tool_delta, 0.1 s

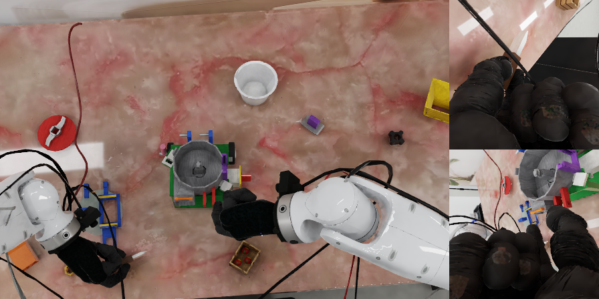R 8 981 256, -17 85 49, 94 -1 33, 23, tips 13 -128 197, 9 -164 196, 8 -122 129, 21 -120 123, 32 -118 111. L -212 1163 175, 45 87 22, 43 0 -91, 9, tips 0 131 184, -4 157 186, -1 122 126, 9 123 120, 18 125 100. Camera 1214, 0 94 35, 100 0 0

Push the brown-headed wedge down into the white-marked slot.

R500500500500500500503t500500500i500500500 L500500500500500500491i500500500m500500500
